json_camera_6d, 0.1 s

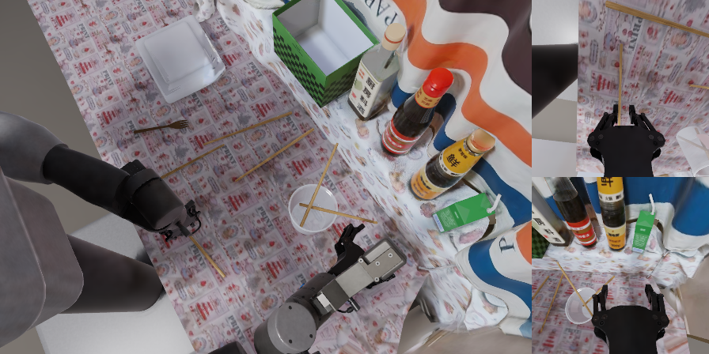R 188 122 706, 65 -32 69, 61 76 -23, 72. L -174 110 883, 0 29 96, 74 -64 19, 21. Camera 940, 1 -31 -95
{"right": {"position": [0.188, 0.122, 0.706], "rotation": [0.447, -0.571, -0.689, 0.613, 0.756, -0.229], "gripper": 0.072}, "left": {"position": [-0.174, 0.110, 0.883], "rotation": [-0.668, -0.711, 0.221, 0.744, -0.639, 0.194], "gripper": 0.021}}

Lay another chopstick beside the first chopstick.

{"right": {"position": [0.188, 0.122, 0.706], "rotation": [0.447, -0.571, -0.689, 0.613, 0.756, -0.229], "gripper": 0.072}, "left": {"position": [-0.177, 0.113, 0.883], "rotation": [-0.670, -0.707, 0.225, 0.742, -0.637, 0.207], "gripper": 0.022}}
